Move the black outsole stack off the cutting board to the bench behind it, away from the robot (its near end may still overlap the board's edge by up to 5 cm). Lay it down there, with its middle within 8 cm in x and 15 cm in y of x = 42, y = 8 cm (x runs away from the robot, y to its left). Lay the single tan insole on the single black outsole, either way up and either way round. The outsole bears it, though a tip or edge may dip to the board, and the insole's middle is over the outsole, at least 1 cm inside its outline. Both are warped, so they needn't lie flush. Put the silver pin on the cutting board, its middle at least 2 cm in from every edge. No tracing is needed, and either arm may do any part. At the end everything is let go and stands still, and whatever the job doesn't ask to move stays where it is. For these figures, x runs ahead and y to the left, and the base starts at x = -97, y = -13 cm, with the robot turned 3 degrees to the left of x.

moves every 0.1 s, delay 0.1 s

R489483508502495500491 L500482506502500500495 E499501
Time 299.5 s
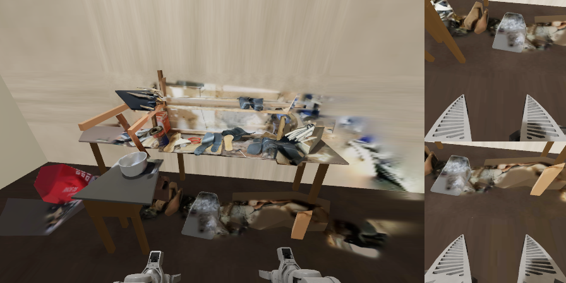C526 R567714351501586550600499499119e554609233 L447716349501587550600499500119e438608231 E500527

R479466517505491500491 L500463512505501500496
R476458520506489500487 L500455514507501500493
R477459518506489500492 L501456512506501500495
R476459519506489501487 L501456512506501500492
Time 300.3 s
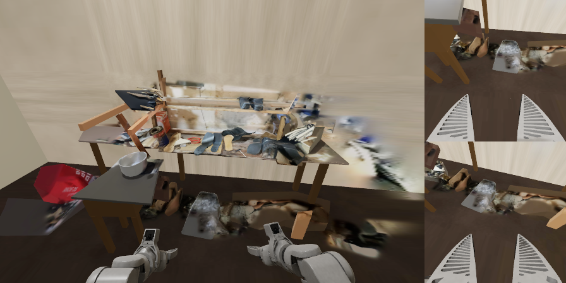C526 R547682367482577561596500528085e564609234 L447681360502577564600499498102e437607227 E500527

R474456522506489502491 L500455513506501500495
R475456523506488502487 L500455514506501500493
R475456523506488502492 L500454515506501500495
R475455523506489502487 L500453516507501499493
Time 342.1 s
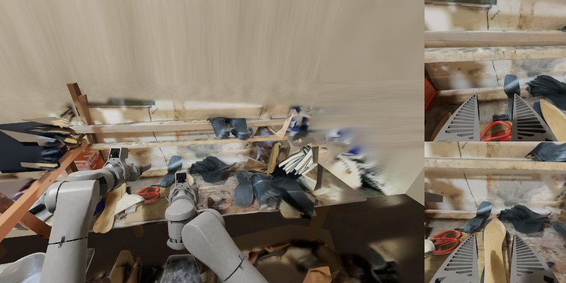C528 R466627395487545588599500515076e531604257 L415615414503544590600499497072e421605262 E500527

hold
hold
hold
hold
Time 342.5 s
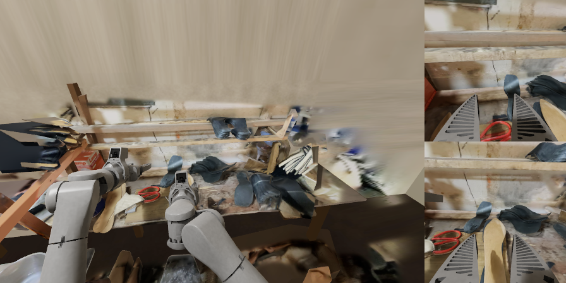C528 R466627394487545589599500515076e531604257 L415615414503544590600499497072e421605262 E500527

hold
hold
hold
hold
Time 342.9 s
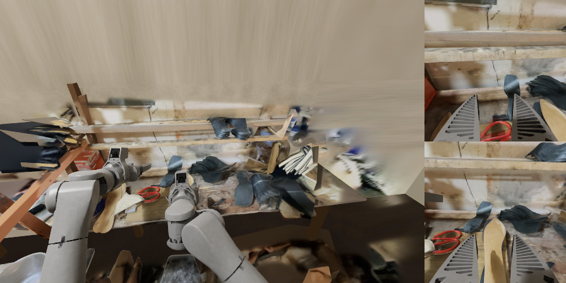C528 R466627394487545589599500515076e531604257 L415615414503544590600499497072e421605262 E500527

hold
hold
hold
hold
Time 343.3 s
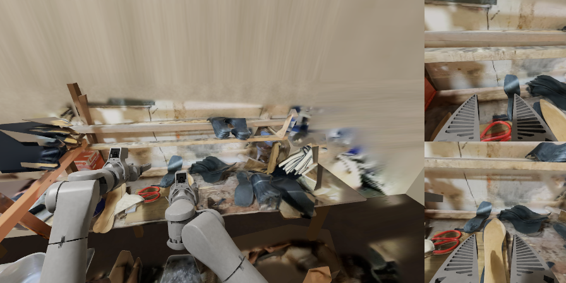C528 R466627394487545589599500515076e531604257 L415615414503544590600499497072e421605262 E500527

done
